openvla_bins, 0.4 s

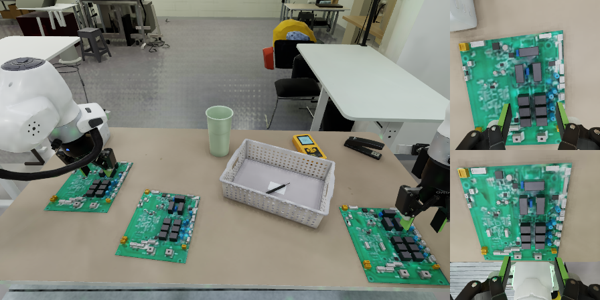R 435 168 553, -3 89 46, 100 4 -3, 59. L -366 65 718, 0 65 76, 100 4 -4, 59. Camera 559, 2 -78 -62

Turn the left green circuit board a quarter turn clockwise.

128 128 128 128 128 128 184 129 112 116 128 128 128 184
